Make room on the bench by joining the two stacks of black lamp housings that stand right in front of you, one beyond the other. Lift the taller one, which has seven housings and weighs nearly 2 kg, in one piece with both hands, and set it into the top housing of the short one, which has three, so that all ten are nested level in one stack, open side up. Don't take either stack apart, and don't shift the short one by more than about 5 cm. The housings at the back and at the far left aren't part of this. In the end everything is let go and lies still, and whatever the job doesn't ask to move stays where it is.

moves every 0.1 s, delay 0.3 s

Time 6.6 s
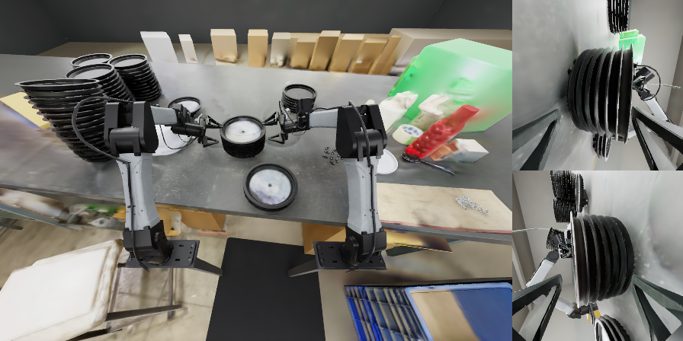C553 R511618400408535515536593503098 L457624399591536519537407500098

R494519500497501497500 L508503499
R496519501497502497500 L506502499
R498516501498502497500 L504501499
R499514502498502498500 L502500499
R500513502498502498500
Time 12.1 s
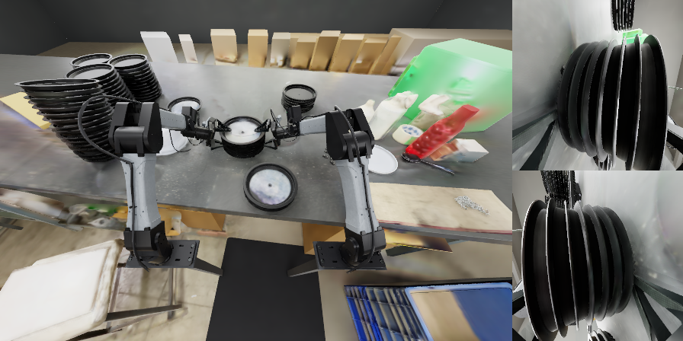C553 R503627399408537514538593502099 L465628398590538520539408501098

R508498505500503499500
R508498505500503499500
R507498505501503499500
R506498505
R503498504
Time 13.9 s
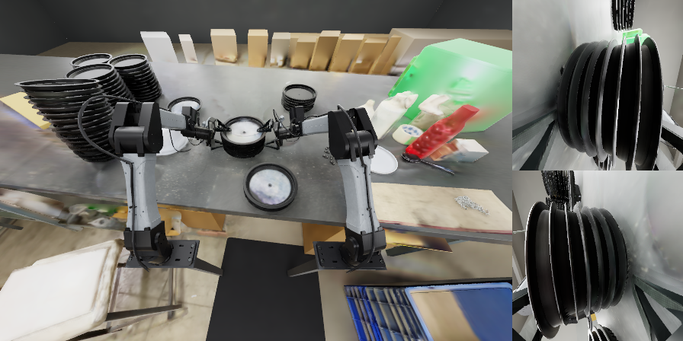C553 R505627399408537515537593500099 L465628398590538520539408501099

R489498501
R489498501
R489498501
R489498501
R489498501
R489498499
R491499497500497501500
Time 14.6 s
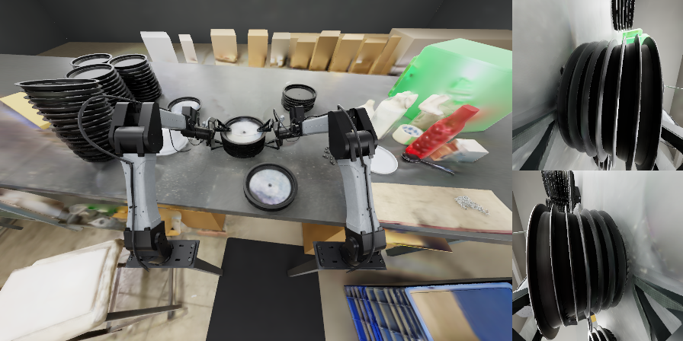C553 R506627399409537516538593500099 L465628398590538520539408501099

R491501495500496501500
R493502494499496501500
R495503494499497501500
R498501496
R499499497
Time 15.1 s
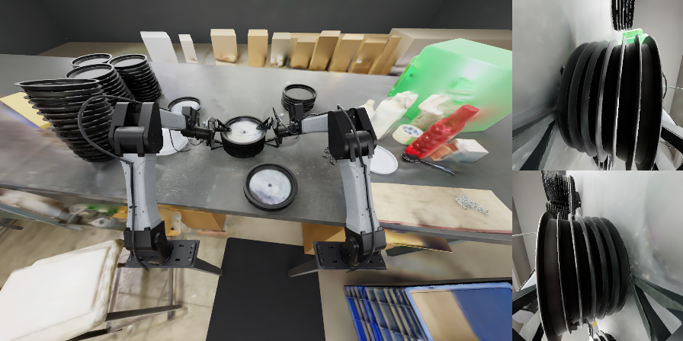C553 R505626401409538518539592500099 L465628398590538520539408501099

R499499497
R499499498
hold
hold
R498500499
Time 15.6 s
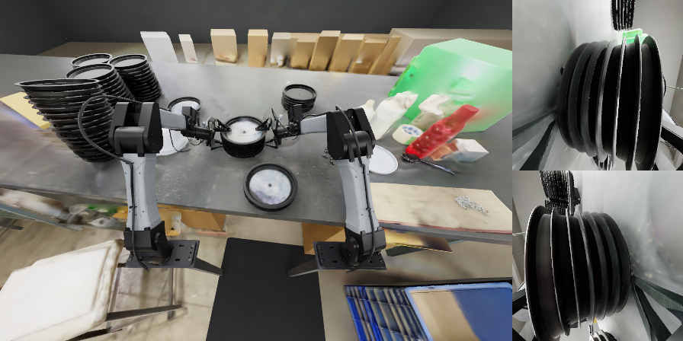C553 R504627400409538516538592500099 L465628398590538520539408501099

R495500498
R496500498
R496500498
R496500498
R496500498
R496500498
R497500498
R497500498
R497500498
R497500498
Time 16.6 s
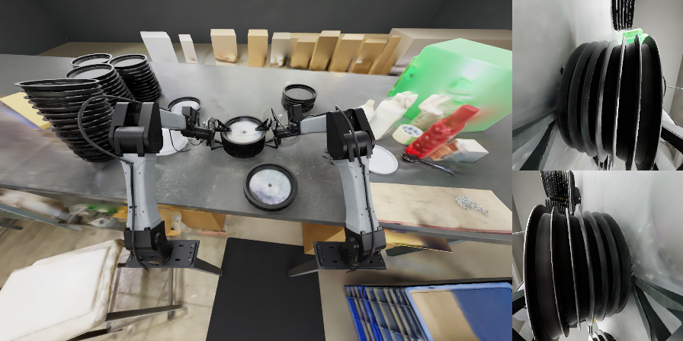C553 R503627400409538516538592501099 L465628398590538520539408501099

R498500498
R498500498
R499500498
R499500498
R499500498
R499500498
R499500498
R499500498
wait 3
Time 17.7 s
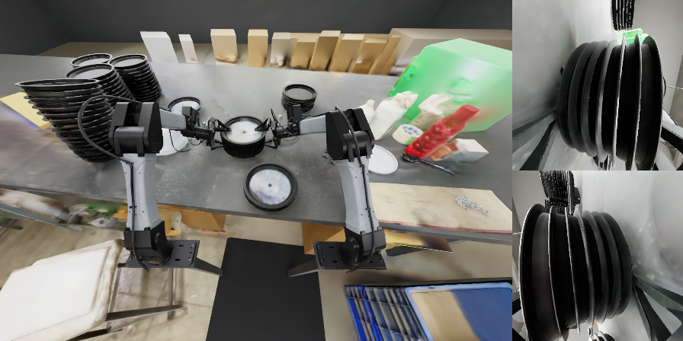C553 R503627400409538517539592500099 L465628398590538520539408501099

R500497499500500502460 L500498500500500498460
R499495499500500503460 L501496500501500497460
R499495499500499503460 L501496500500500497460
R498495499500499502460 L502496499500500497460
R498495499500499502460 L501496500500500497460
R498495499 L501496500500500497490
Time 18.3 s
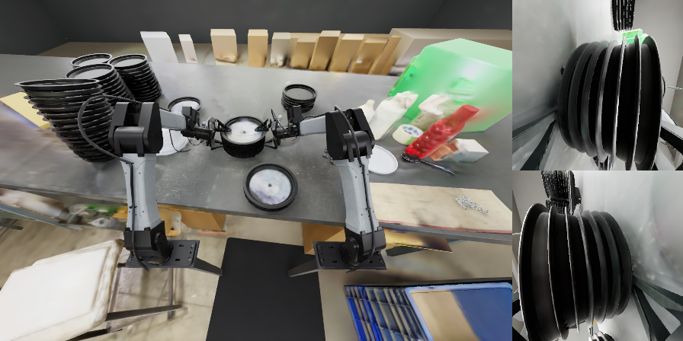C553 R503627400409537517537593500097 L465628398590538521539408501097

R498495499 L501496500500501497490
R498495499 L501495500500501497490
R498495499 L502495500500501497490
R498494499 L502495500500501497490
R498495499 L502496499500501497490
R498494499 L502496500500501497490
R498494499 L502496499500501497490
R498494499 L501496499500501497490
R498494499 L501496500500501497490
R498485499500499504490 L502486499500501495490
R498476499500499506490 L502476499500501492490
R498464499500499506490 L503465499500501493490
R498453499500499505490 L504454499500502493490
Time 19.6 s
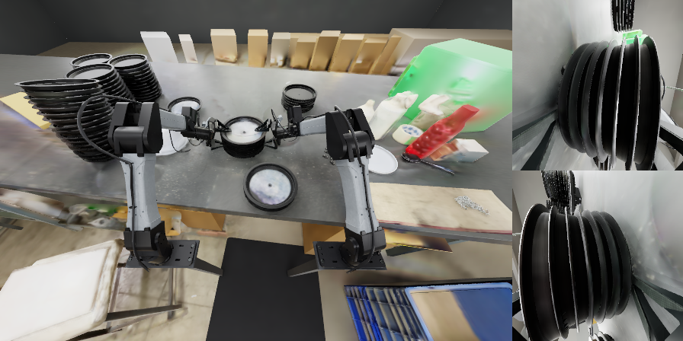C553 R503627400408537517537593500097 L465628398590538521539408501097

R498440499500499505490 L504441499501502493490
R497427500500499505490 L504428500501502493490
R497429502503499505490 L504430502504502493490
R497433506507499505490 L504434505508502493490
R497435508510499506490 L504435507511502493490
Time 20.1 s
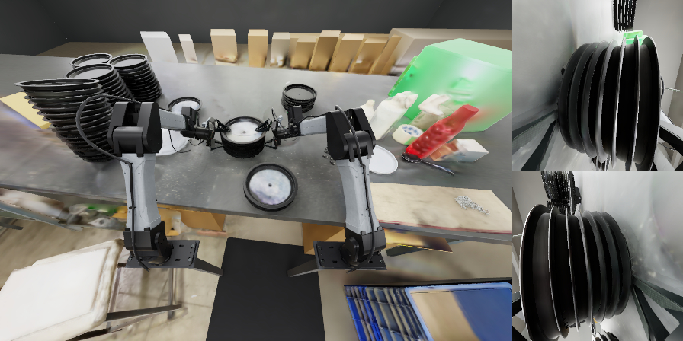C553 R503626399408537515536593496096 L465627397590539520538408505096

R497435508511499506490 L504436508511502494490
R497435508511499506490 L504436508511502494490
R497435508511499506490 L504436508511502494490
R497437507511499505490 L504437508512502493490
R498440506512499505490 L504441507513503494490
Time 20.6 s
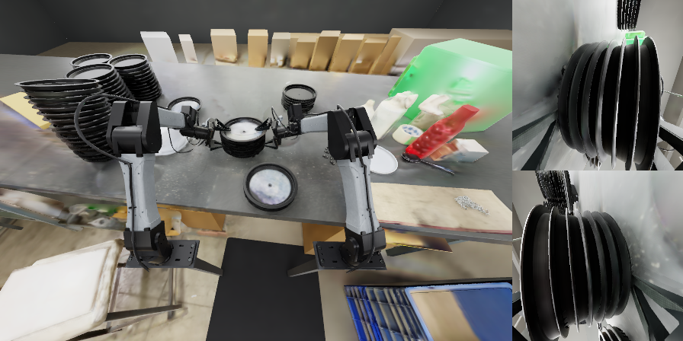C553 R503625398408538513537592491096 L465626396590539518538408511096

R498449502510498505490 L505450504511503494490
R498464498506497505490 L505464500508504494490
R498482495502496505490 L504482497504504494490
R497497494498496504490 L504496496501504495490
R498503493496496503490 L504502494499504495490
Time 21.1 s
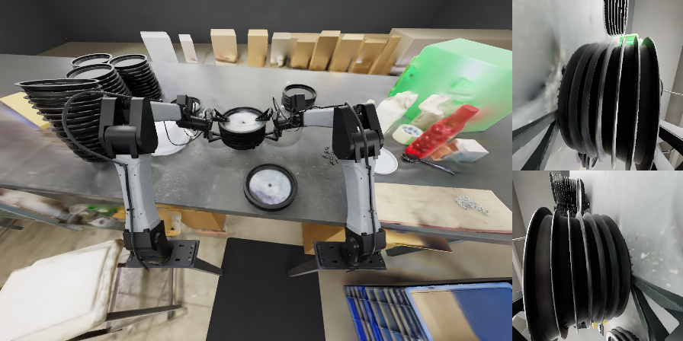C553 R503612402409536520536593499096 L465614399590538522538407504096

R497503493496496503490 L504502494499504495490
R497503493497496503490 L504502494499503495490
R497502493497496503490 L504502494499504495490
R497502493496496503490 L504502494498504495490
R498503492496496503490 L504502493498504495490
R497502492496496503490 L504501494498504495490
R497502493497496503490 L504501494499503495490
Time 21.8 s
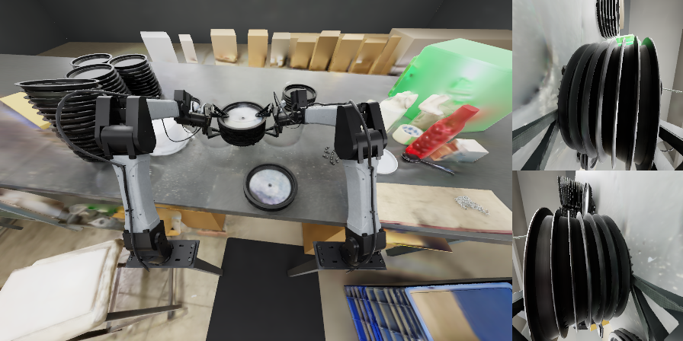C553 R503609402409534521536593502095 L465610400590537524538407501096

R497502493497496503490 L504501494499503495490
R500495486497496503490 L507494487498503495490
R503488479497496503490 L509487480498504495490
R509482467497496504490 L514480469498503495490
R514471458499496504490 L518469460501503495490
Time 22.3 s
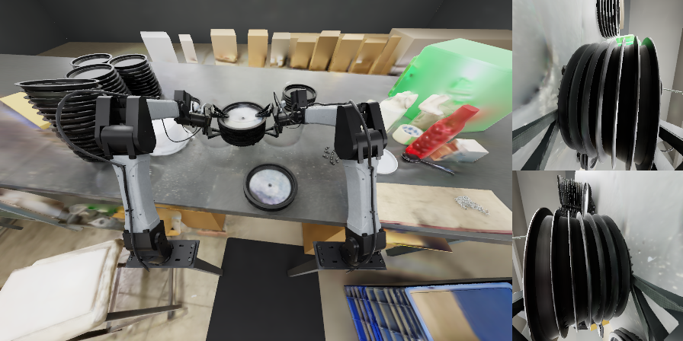C553 R503609402409535521536593501095 L465611400590536524537407501096

R513461462503496505490 L518459464504503496490
R515455463505496505490 L519452465506503496490
R516458459505496505490 L521455462506503496490
R518466453502496505490 L523463455503503496490
R519473450500496505490 L524470453501503497490
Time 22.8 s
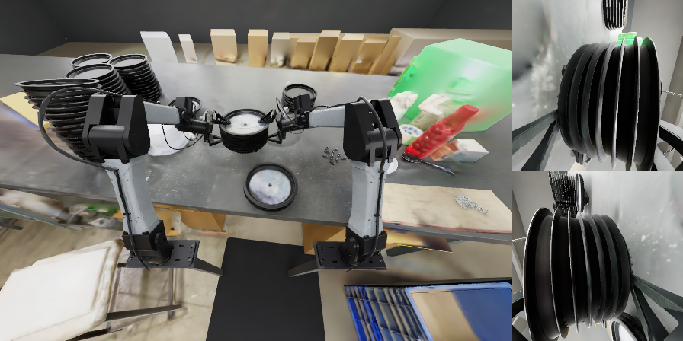C553 R506609392409537519537593496095 L468611390590536522536407507096

R519477450500495505490 L524474452501503497490
R519479450500495505490 L525476453501503497490
R519480450500495506490 L524477453501503497490
R519481450501495506490 L524479453501503498490
R518483450500495506490 L524480452501502498490
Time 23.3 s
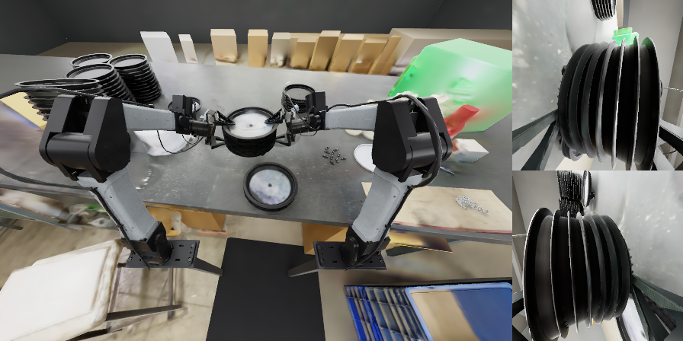C553 R513601377409537520538593498095 L475603375591535523535406504096

R518485450501495506490 L524483452501502498490
R518488450501495506490 L524485453502502498490
R518490451500495506490 L523488454
R518494451500495506490 L523492454
R517497451500494506490 L523495454
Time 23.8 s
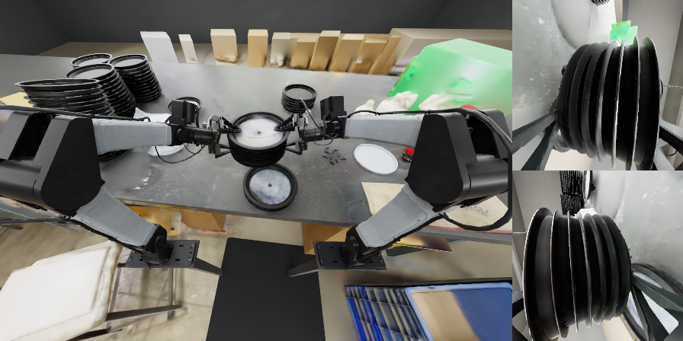C553 R521596360410537521538593499095 L483598359591535523535406503097

R516499454501494506490 L522497457502502500490
R510500467502494507490 L516497470503501501490
R507506474504494507490 L512504477505501501490
R506511477504494506490 L511509481505501500490
R506514477502494506490 L511512480504501500490
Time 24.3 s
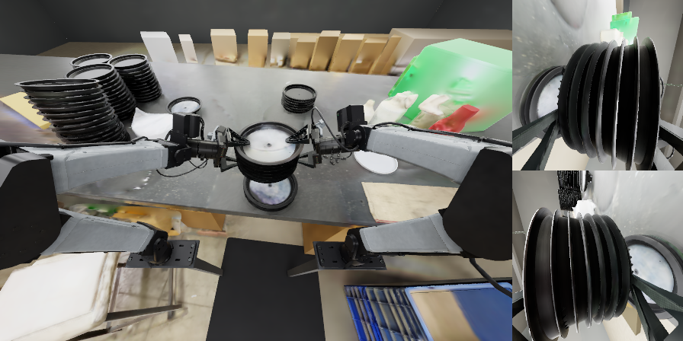C553 R529594344410539520539592496095 L490597342591534521534406506097

R504512479502494506490 L510511482503501501490
R503507483503494507490 L508506486504501501490
R501506486504495507490 L506505490505502501490
R500507488504495506490 L505506493506501501490
R500508489504495506490 L505507493506501500490
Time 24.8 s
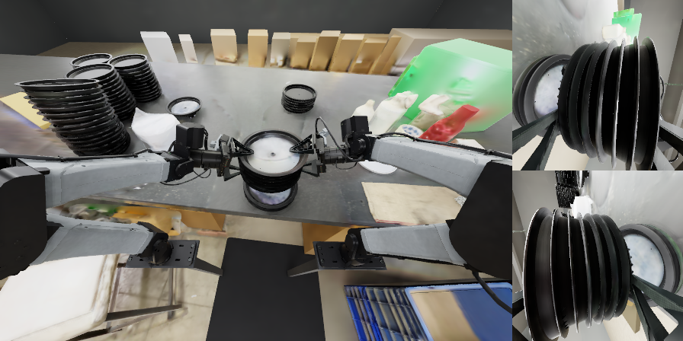C553 R532599338410539519539592495095 L493601336591535521534406506097

R500509490503495506490 L505508494505501500490
R500510490502495506490 L505509494504502501490
R500510490502495506490 L505509495503502501490
R500508491501495506490 L505507496503502501490
R500507491501495506490 L506506496503502501490
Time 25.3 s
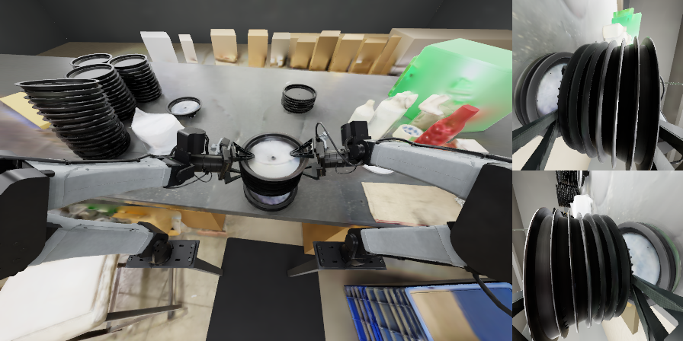C553 R532601336410538520539592498095 L493604334591534522534406504096

R500506491501495506490 L505506496503502501490
R500507491501495506490 L505506496503502500490
R500506491501495506490 L505506496503502501490
R500507491501495506490 L505505496502502501490
R499504491500495506490 L505503497
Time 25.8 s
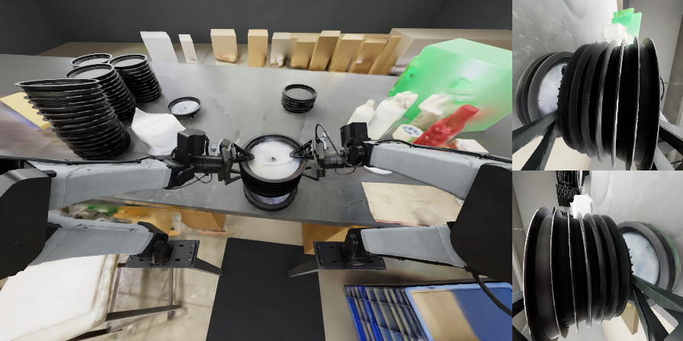C553 R532602336410538520538592498095 L493604334591534523534406504096

R498502493501495506490 L503502498
R497498494501496505490 L502499499503502500490
R496496494501496505490 L501498500503502499490
R496495494501496505490 L501497500503501499490
R496495494501496505490 L501497500
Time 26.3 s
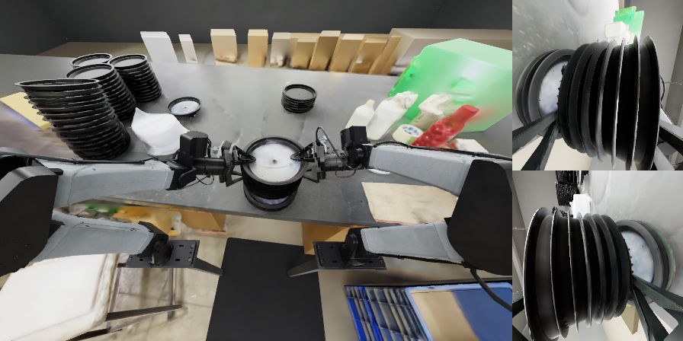C553 R533605336409537519537593498095 L494606333591535522535407504096

R496495494500496505490 L501496500
R496494494500497505490 L501496500
R496494495499497505490 L501496500
R496494495499497505490 L501496500
R496494495499497505490 L501496500
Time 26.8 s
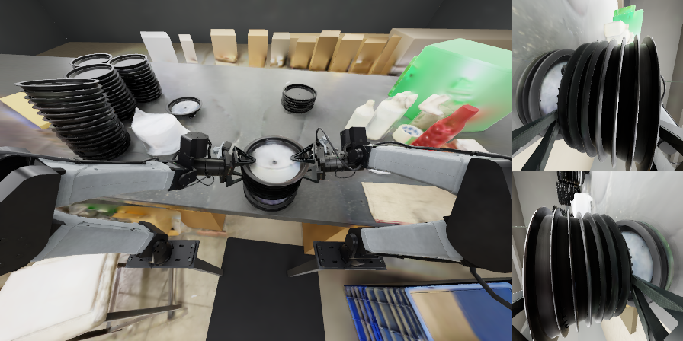C553 R533605335409537519537593500095 L494607333591535522536407502097

R496493495499497505490 L501496500
R496499493499497505490 L500501498
R496505492499497505490 L500506496
R496511490499497505490 L500510495
R496513490498498504490 L500511495
R496513491498498504490 L500512497
R496513494498498504490 L500512499
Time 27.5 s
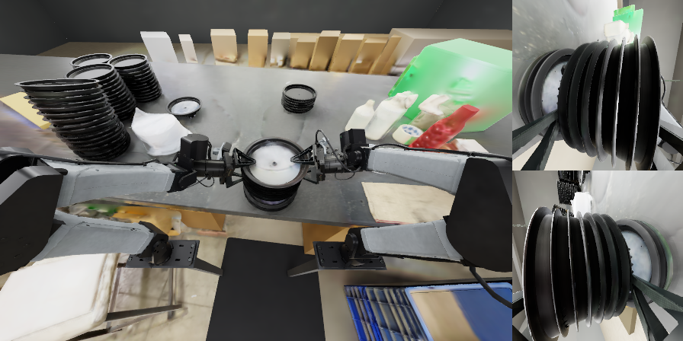C553 R533607335409536519537593502095 L494608332591535523536407501097

R496513495497498504490 L500512500
R496512494497498504490 L500512499
R496511492497498503490 L500511497
R496511490497498503490 L500511495497501498490
R496515487494498503490 L500514492495501499490
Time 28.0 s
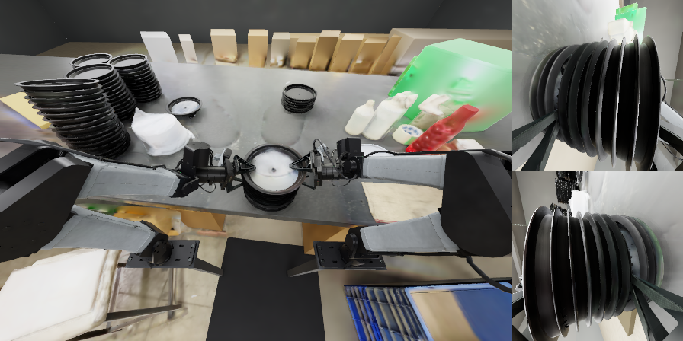C553 R533614334408535519536593502095 L494615331591536523537407500097

R496518485492498503490 L500517490493501499490
R496517485491498503490 L500517491492501500490
R496517485491498503490 L500518491491501500490
R497515488491498501490 L500516493491501502490
R498514491491498500490 L500515494491501504490
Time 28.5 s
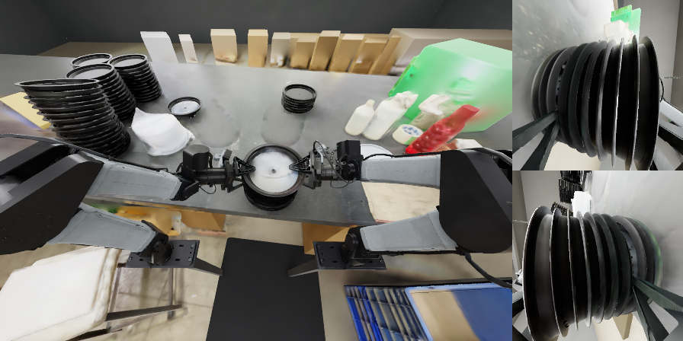C553 R533614334408533520535593508095 L494615332591532525535406494097

R499512494491498498490 L500512496492501505490
R499510497493499497490 L500510498492501505490
R500508500495499495490 L500509499493501506490
R499508501496500495490 L499509500495500506490
R499508502498500495490 L499508501497499505490
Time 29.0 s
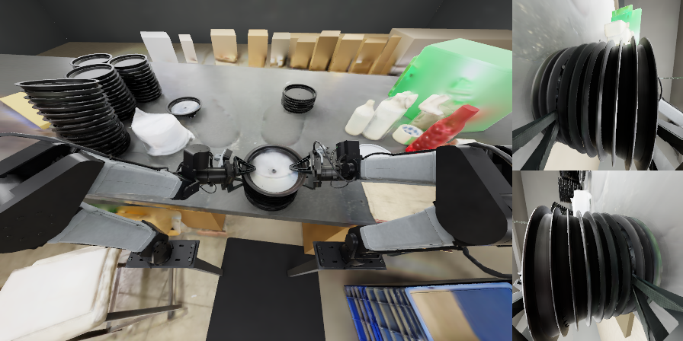C553 R533615334407533519534594505095 L494615332591533524535406496097

R499508502498500495490 L498508502498498504490
R499508502498500495490 L498508502498498504490
R499507503498500495490 L498509502497497504490
R499508503498500495490 L498509502497497504490
R499507503498501495490 L498509502497497504490
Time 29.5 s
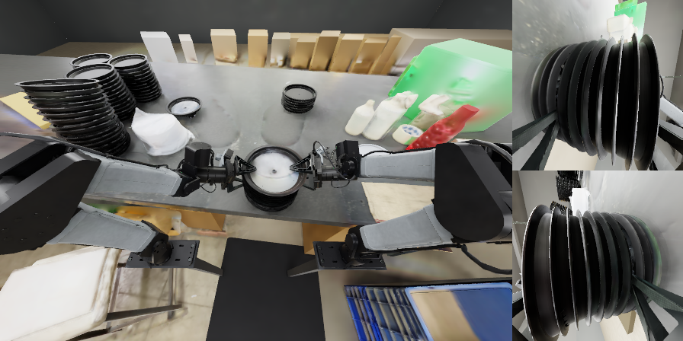C553 R533615333407533517534594503095 L495615331591535520536407498097

R499507502498501495490 L498509502498497504490
R499508502498501495490 L498508502498497504490
R499508502498501495490 L498509502498497504490
R499508502498501495490 L498509502498497504490
R499508502498501495490 L498509502497497504490
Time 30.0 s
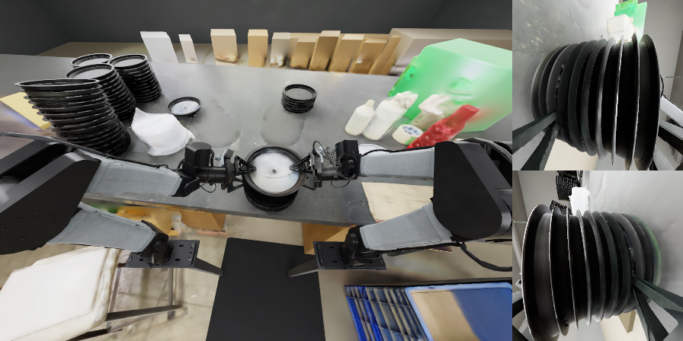C553 R533615333407533516534594503095 L495615331591535520536407498097

R499508502498501495490 L498509502497497504490
R499508502498501495490 L498508502498497504490
R498506501498501492514 L501507502497497508514
R496505501498501489505 L503506501497497511500
R496504503499501487500 L504505503499497512500
R498506502500502489500 L503506505499496509500
R499505502500502492500 L502506505499495507500
R499505503501502492500 L502507506500495506500
R499505503501502492500 L502507506500495506500
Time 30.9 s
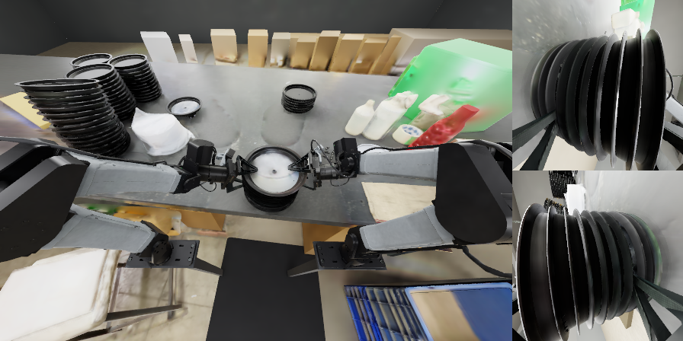C553 R532615333408538515538592501099 L495615330590540518541409499099

R499505503501502492500 L502507506500495506500
R499505503501502492500 L502507506500495506500
R499505503501502492500 L502507506500495506500
R499505503501502492500 L502507506500495506500
R499505503501502492500 L502507506500495506500
R499505503501502492500 L502507506500495506500
R499505503501502492500 L502507506500495506500
R499505503501502492500 L502507506500495506500
R499505503501502492500 L502507506500495506500
R504502505501502491500 L497505509500495507500
R508500508501502490500 L493502511500495509500
R508500510502502490500 L493502512501495508500
R512499515506503490500 L490501516505493508500
R516499518507503490500 L486502519507492508500
R518499519507504490500 L484502520506491508500
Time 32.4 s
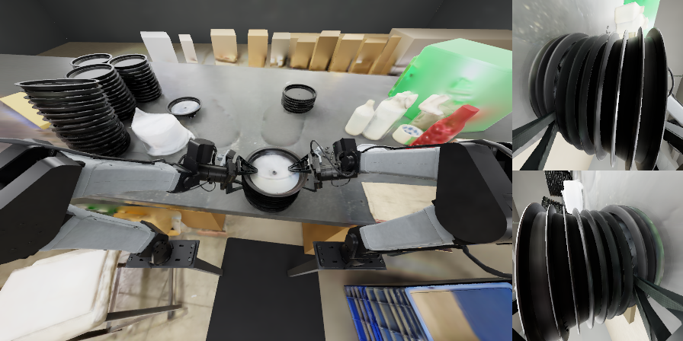C553 R532615331408538511538592497099 L495615328590542513542409503099

R519500520508505490500 L483503520506490508500
R521500521507506491500 L482503519505490507500
R524500521506507492500 L480502520504490505500
R527500522506508493500 L478502520503489504500
R526500523506508493500 L478504521502488505500
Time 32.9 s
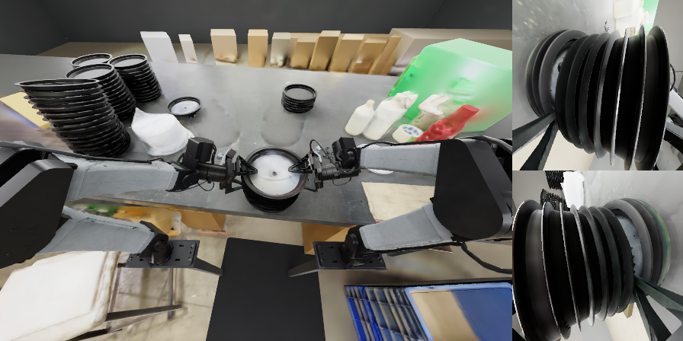C553 R532613329408538507538593499099 L495614327590541510542409500099

R521500521507507492500 L480508520501487506500
R514498517507505494500 L483513518498487507500
R513500515506505493500 L484513518498486508500
R513502514506505492500 L484514518498486508500
R513503513505504492500 L484514518499486508500
